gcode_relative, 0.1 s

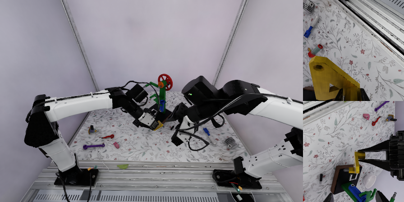R 121 -75 298, 26 56 -79, 29 73 62, 50. L 171 11 208, -15 -63 -76, -69 62 -38, 19. Camera -176 4 666, 77 2 -64, 1 -100 -2

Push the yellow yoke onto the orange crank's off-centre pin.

T1 G91 G1 X0.0 Y0.0 Z0.0 A0.0 B0.0 C0.0 S50.7
T2 G91 G1 X-2.2 Y-1.0 Z0.0 A-0.2 B-1.6 C-1.0 S0.0
